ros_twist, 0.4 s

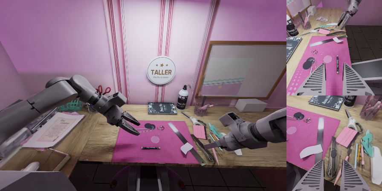R 141 -315 73, 45 16 -88, 33 -94 0, 55. L 184 61 143, 1 -71 -70, -100 -1 0, 55. Base. Camera -238 26 584, 86 1 -51, 1 -100 0

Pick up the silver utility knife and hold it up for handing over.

right_twist: {linear: {x: 0.019, y: 0.013, z: -0.107}, angular: {x: 0.01, y: 0.02, z: 0.00}}
right_gripper: {position: 0.056}
left_twist: {linear: {x: 0.000, y: 0.000, z: 0.000}, angular: {x: 0.00, y: 0.00, z: 0.00}}
left_gripper: {position: 0.055}
cmd_vel: {linear: {x: 0.000, y: 0.000}, angular: {z: 0.000}}
